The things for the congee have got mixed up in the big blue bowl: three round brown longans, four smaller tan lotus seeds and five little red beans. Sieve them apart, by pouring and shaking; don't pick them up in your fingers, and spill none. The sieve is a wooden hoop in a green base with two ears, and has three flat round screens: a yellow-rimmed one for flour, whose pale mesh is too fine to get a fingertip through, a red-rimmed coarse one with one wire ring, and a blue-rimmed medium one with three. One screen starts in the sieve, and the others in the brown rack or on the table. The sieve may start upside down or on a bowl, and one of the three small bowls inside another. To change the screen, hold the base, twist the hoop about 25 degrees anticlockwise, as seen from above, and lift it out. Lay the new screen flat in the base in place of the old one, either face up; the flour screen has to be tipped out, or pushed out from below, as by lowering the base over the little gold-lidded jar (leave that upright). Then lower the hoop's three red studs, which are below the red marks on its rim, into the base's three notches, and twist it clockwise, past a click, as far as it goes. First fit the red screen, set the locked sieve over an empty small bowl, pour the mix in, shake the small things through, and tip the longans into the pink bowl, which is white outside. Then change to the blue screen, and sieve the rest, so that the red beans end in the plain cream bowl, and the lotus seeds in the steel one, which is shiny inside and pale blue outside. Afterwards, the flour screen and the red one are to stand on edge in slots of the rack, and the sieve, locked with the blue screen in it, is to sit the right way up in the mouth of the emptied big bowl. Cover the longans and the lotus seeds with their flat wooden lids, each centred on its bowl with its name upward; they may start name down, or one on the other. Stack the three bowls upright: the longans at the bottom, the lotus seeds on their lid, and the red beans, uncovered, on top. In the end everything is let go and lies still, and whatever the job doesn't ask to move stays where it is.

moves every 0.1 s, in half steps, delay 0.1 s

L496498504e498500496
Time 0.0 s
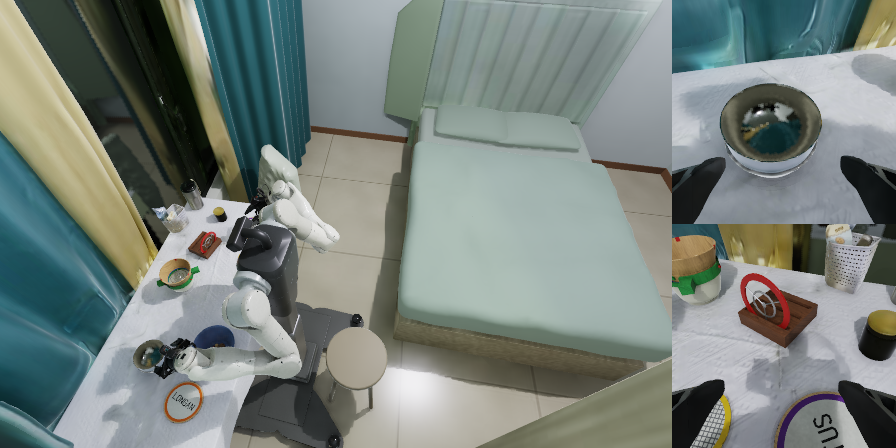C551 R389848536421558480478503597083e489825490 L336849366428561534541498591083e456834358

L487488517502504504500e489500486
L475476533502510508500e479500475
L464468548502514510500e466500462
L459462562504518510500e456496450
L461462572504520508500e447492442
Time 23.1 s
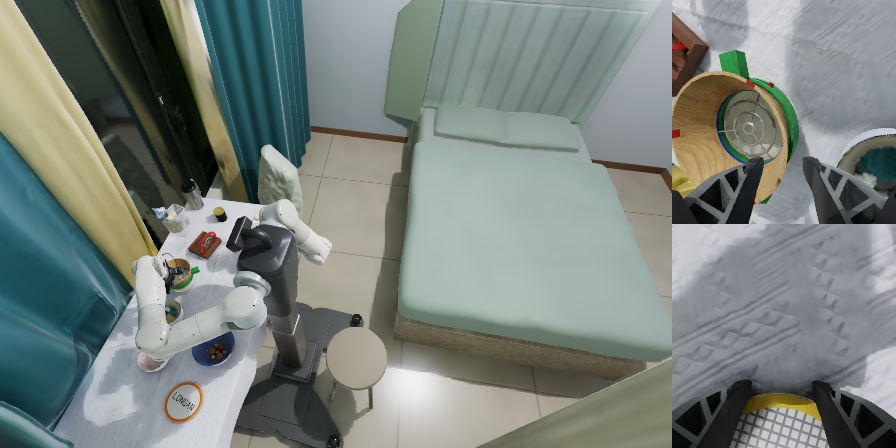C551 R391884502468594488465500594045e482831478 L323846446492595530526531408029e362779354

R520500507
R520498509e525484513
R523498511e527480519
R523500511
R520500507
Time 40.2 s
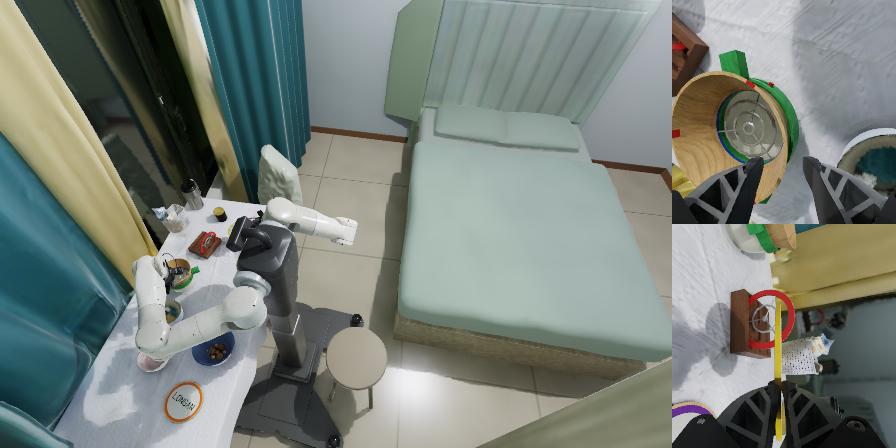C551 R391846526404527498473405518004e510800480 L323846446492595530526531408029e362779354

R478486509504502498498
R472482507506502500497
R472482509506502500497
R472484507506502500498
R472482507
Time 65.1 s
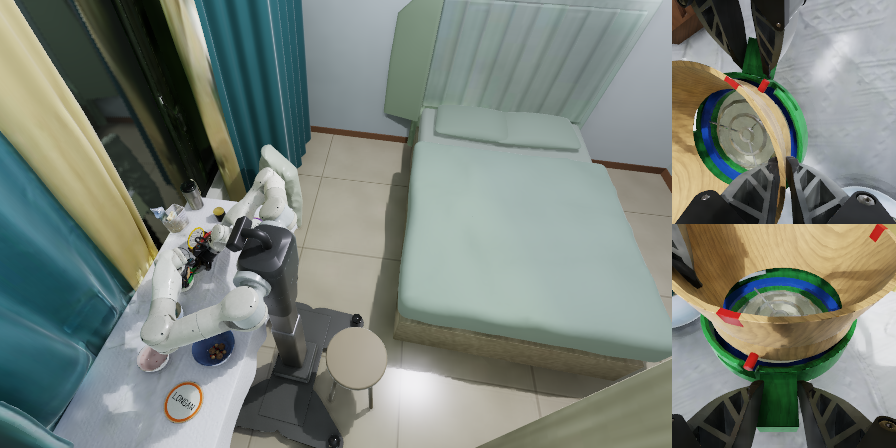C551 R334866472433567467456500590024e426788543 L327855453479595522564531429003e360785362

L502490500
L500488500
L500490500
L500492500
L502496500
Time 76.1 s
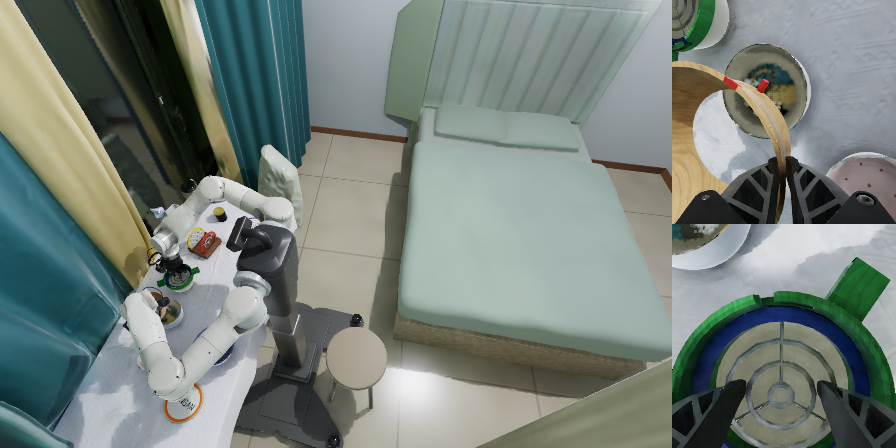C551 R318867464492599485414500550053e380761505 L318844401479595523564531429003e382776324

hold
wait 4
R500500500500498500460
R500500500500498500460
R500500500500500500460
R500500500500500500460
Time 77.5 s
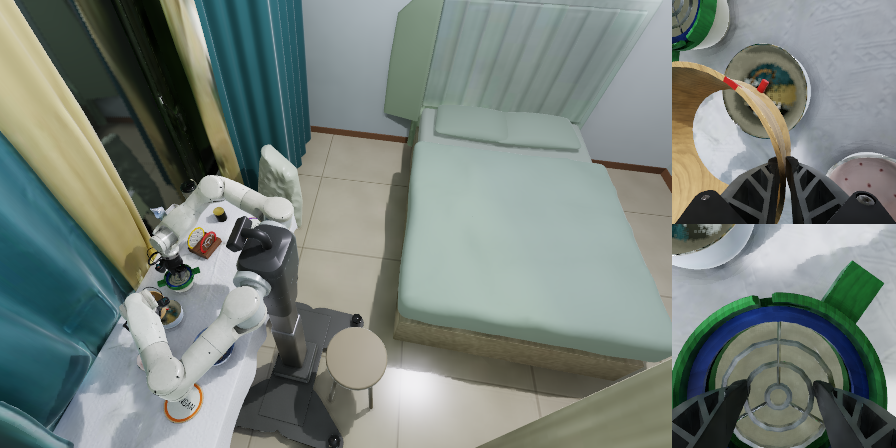C551 R318865464492599485413500549047e380759505 L318844401479595523564531429003e382776324

R500468498
R498468498
R510480502
R522490507498498500490
R530496509
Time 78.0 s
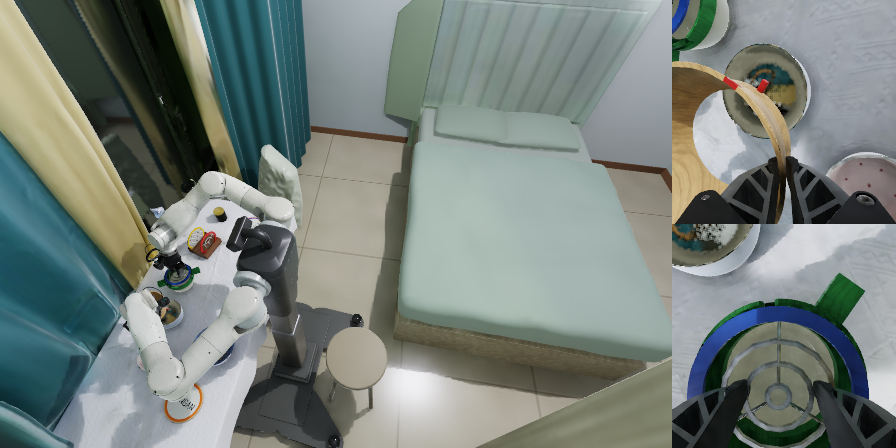C551 R319860465492599485413500549047e382755507 L318844401479595523564531429003e382776324

R529496511500496500490
R529498511
R529498511500496500490
R529498511
R518496507
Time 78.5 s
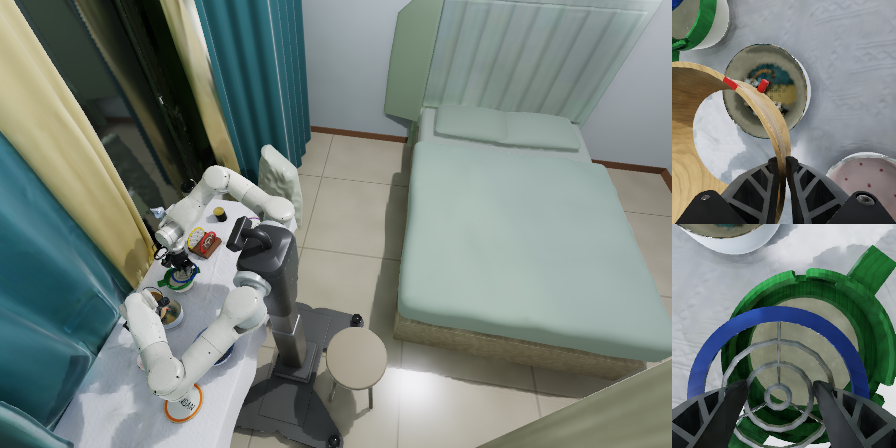C551 R326860467492599485411500546047e385753512 L318844401479595523564531429003e382776324

R518496507500496500490
R522496509
R529498511500496500490
R529498511
R528498509498496500490
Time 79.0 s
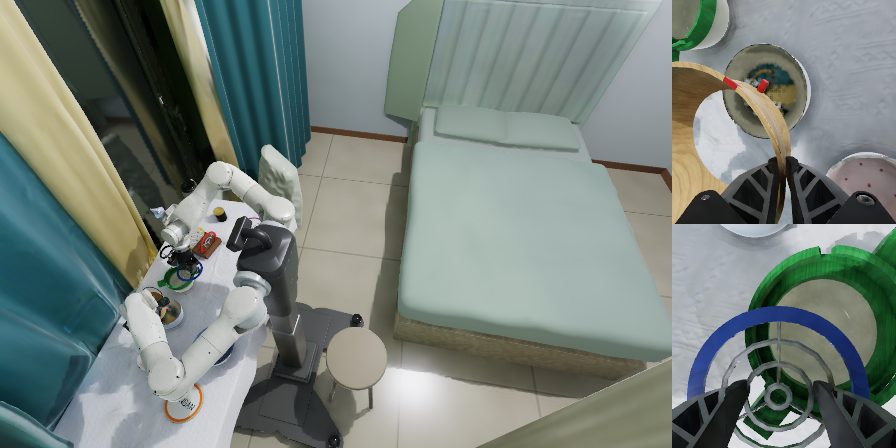C551 R332859469493599485410500544047e388751516 L318844401479595523564531429003e382776324

R528496509
R529496511500496500490
R518498507
R518498507
R522498509500498500490
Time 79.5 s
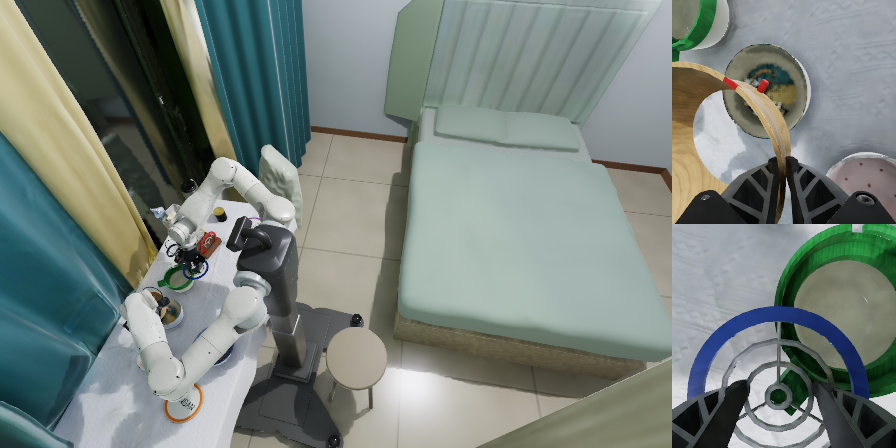C551 R338859471493599484409500541047e392750520 L318844401479595523564531429003e382776324

R529498511500496500490
R528496509
R528496509500496500490
R529498511
R529498511498496500490
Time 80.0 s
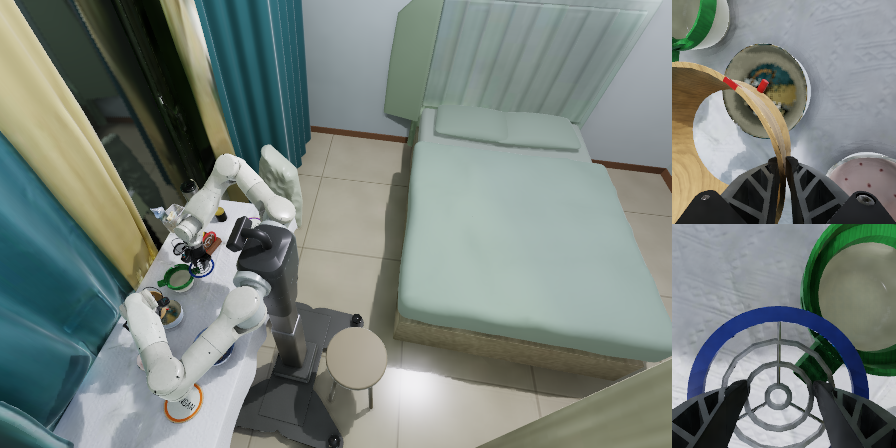C551 R345859474493599485408500538047e396748523 L318844401479595523564531429003e382776324

R518498507
R518498505500498500490
R524500507500496500490
R529502511
R529502511500496500490
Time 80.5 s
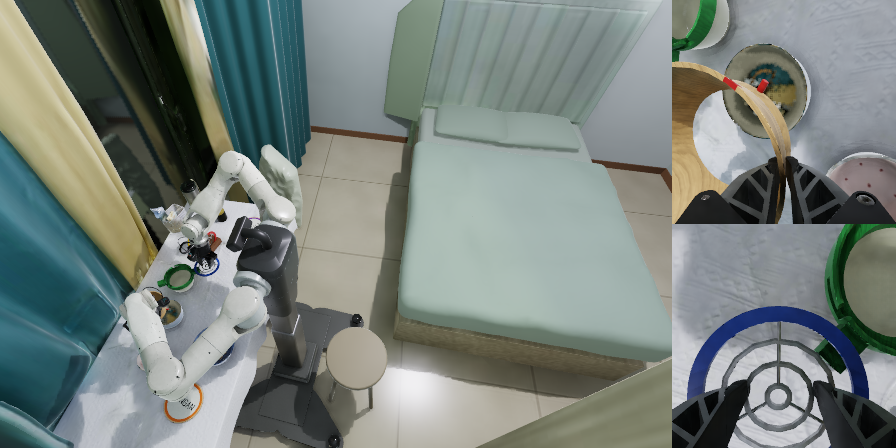C551 R350860476494599484406500535047e400748527 L318844401479595523564531429003e382776324

R528500509
R528500509500496500490
R528500509
R522510507
R514522503498498500490
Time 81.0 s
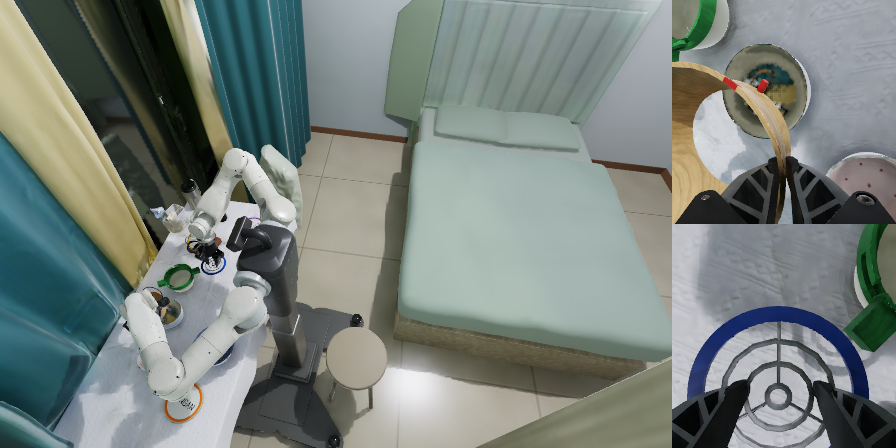C551 R357861478494599484405500532047e403747530 L318844401479595523564531429003e382776324

R512528503
R512528505
R510528506
R512528503500498500490e500526508
R510524504e500524508
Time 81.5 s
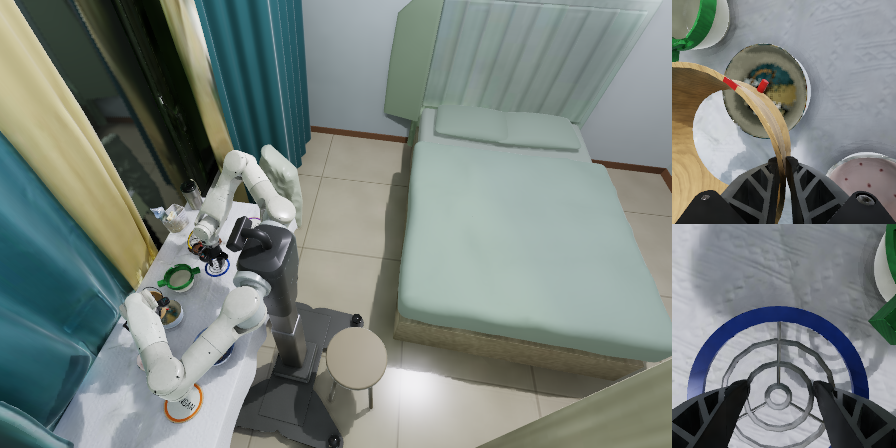C551 R360867479494598483405500531047e403751531 L318844401479595523564531429003e382776324

R506524500
R500524498
R500524498
R500520498
R498518498
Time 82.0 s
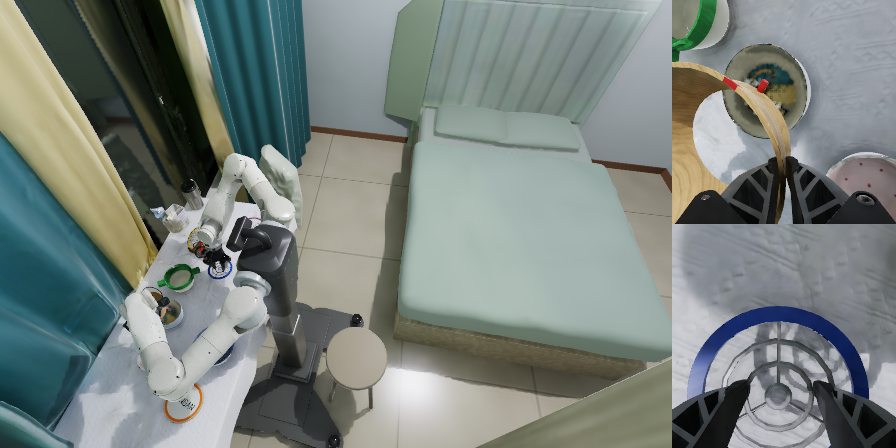C551 R361874480495598483405500531047e402755531 L318844401479595523564531429003e382776324

R498516498
R498516498
R498514498
R500512498
R498510498
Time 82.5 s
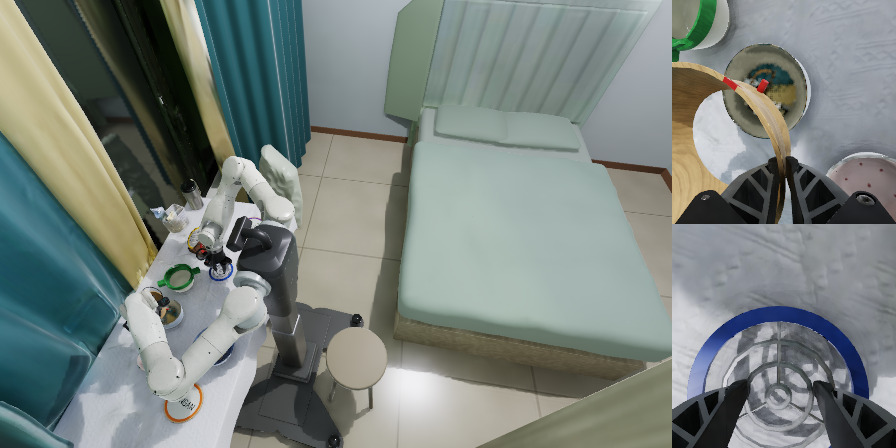C551 R361878480495598484405500531047e400758530 L318844401479595523564531429003e382776324

R498508498
R498508498e500514504
R498508498e502514504
R500504498
R500502500
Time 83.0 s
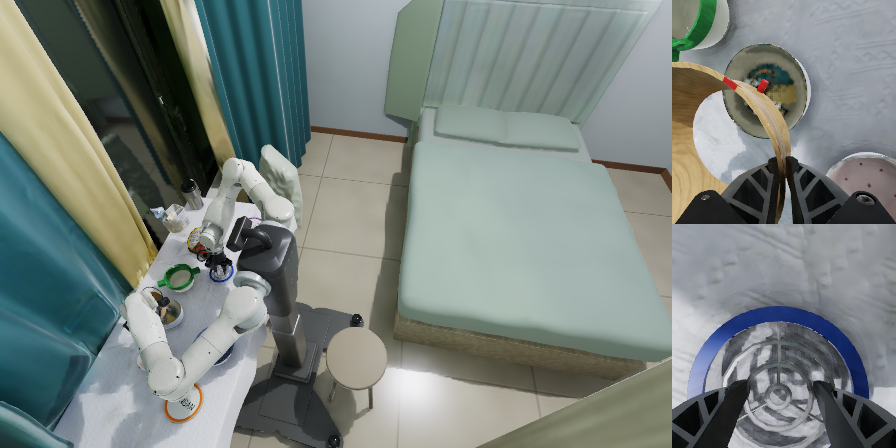C551 R361880479495598483405500530047e399760531 L318844401479595523564531429003e382776324

R498504500
R498506500
R498506498
R498506498
R498506498
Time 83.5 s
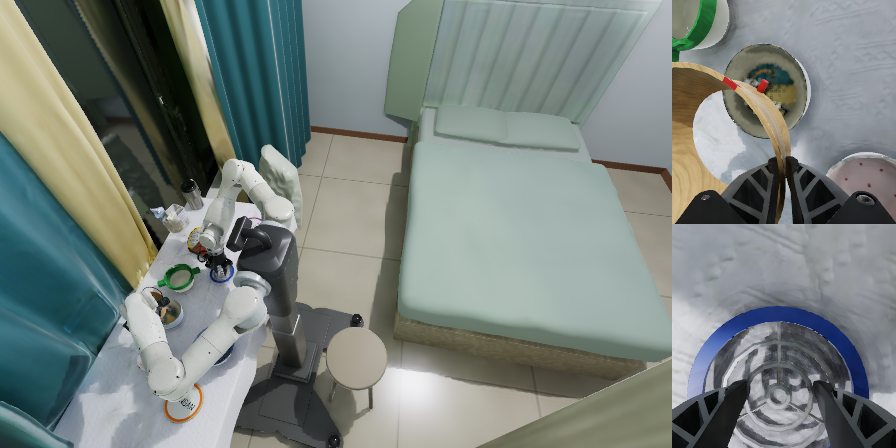C551 R361882480495598484405500531047e399761530 L318844401479595523564531429003e382776324

R498506498
R498506498
R498506498
R498504498
hold
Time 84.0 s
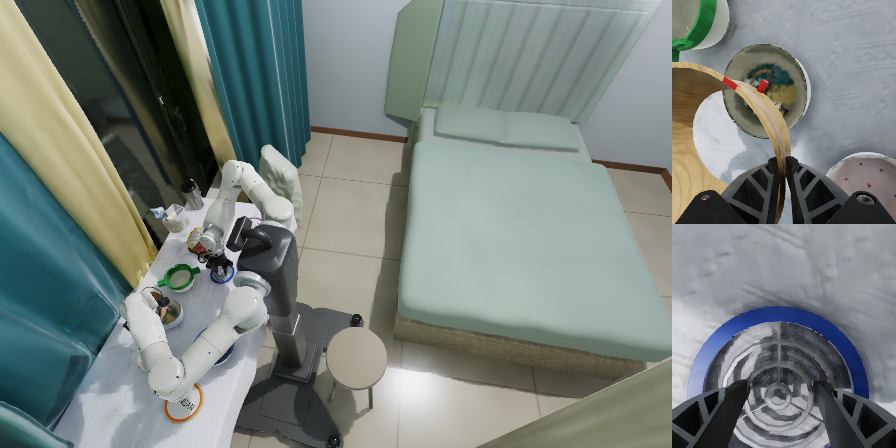C551 R361884480495598484405500531047e398762530 L318844401479595523564531429003e382776324

hold
R498498498
R498498498
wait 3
R498500498500500500514
R498500498500500500507
R500500500500500500505
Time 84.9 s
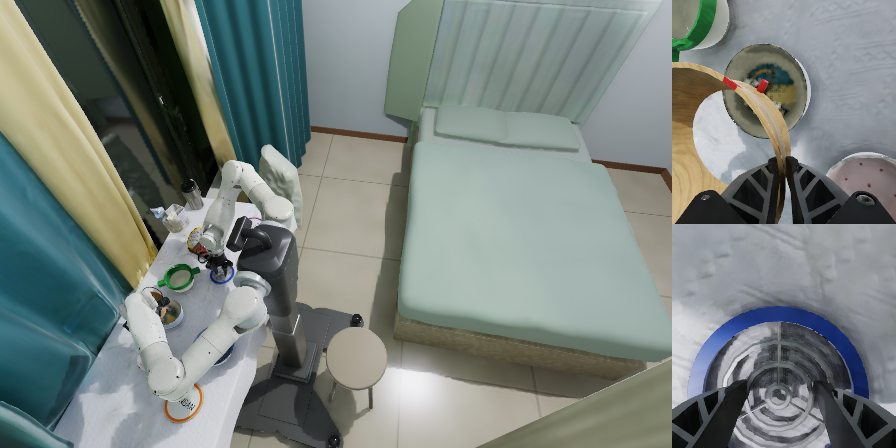C551 R361884479494598483405500530052e398762530 L318844401479595523564531429003e382776324

hold
hold
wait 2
R498488504
R498478506
R494470508502502500500
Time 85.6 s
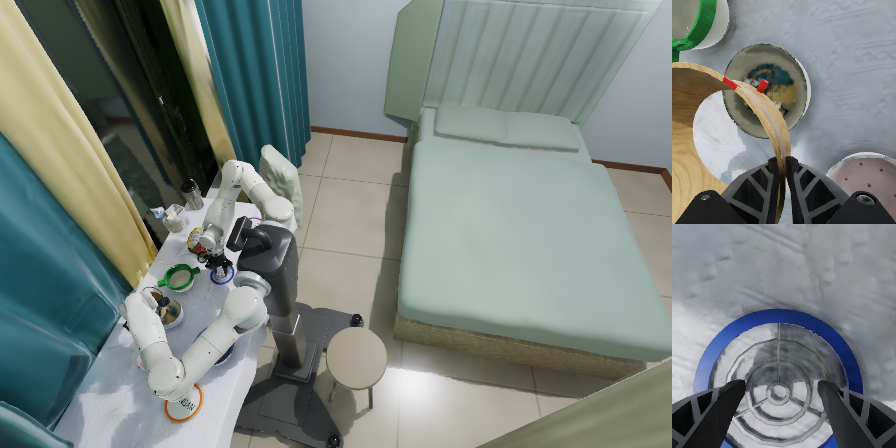C551 R360882479494598483405500530054e399762530 L318844401479595523564531429003e382776324

R496470510
R496470508
R496472510
R496472510502502498500
R496472510
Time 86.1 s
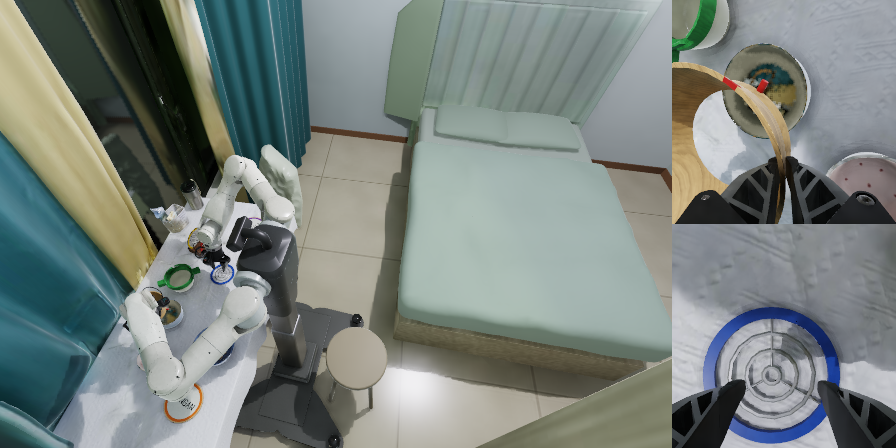C551 R359875481495599484405500531054e402757532 L318844401479595523564531429003e382776324

R494474510e514492509
R495474514502502500500e517494511
R491474514
R489472513502502500500
R491474514
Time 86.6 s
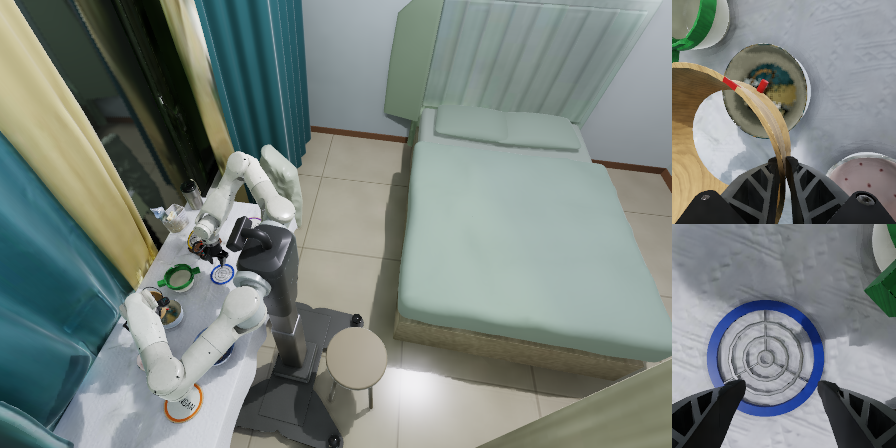C551 R358869484495599485405500532054e405754533 L318844401479595523564531429003e382776324

R491474516504502500500
R491474518
R491474516502502500500
R495484512
R493484514502502500500
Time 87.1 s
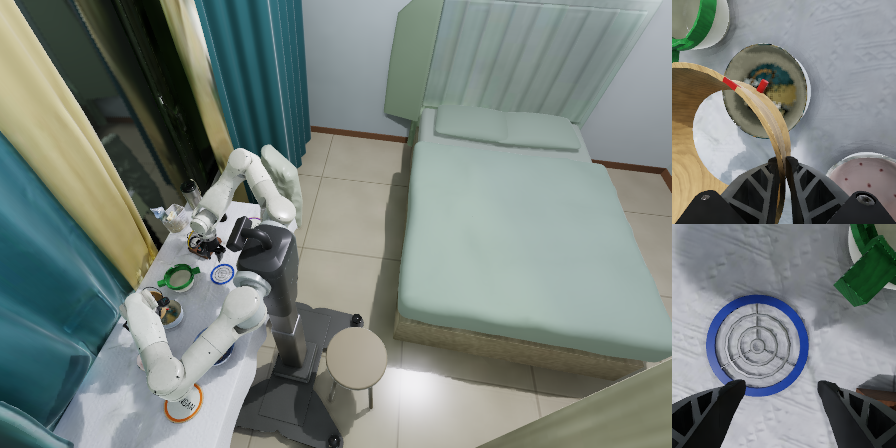C551 R356863487495599487406500533054e407751534 L318844401479595523564531429003e382776324

R493482518504502498500
R489476521
R489476521504502500500
R489476521
R489476521504504500500
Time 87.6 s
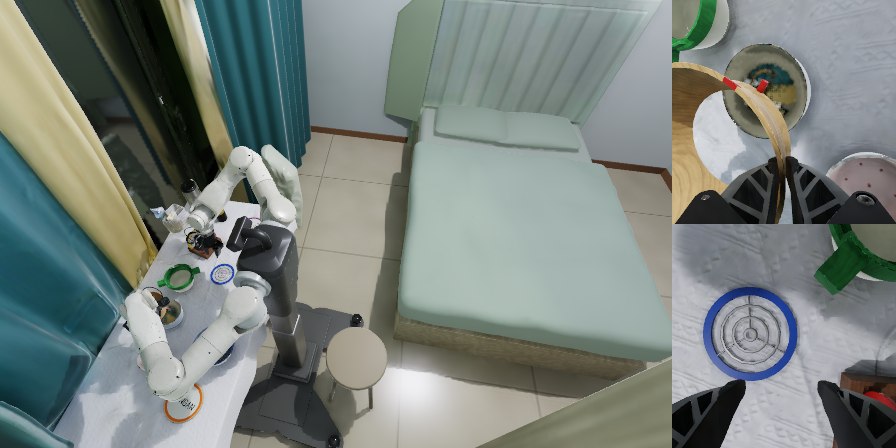C551 R354858491496599489406500534054e409748534 L318844401479595523564531429003e382776324

R489476519
R491476518
R495484514
R491488516502502498500
R489488521504504498500
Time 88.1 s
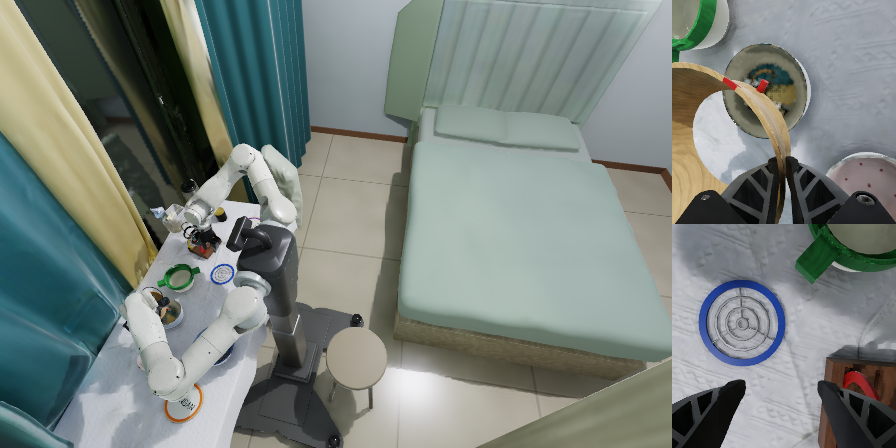C551 R353853495497599490407500536054e410745534 L318844401479595523564531429003e382776324

R485484525
R487484525504502498500
R485484525504504498500
R485484525
R487484527504502500500
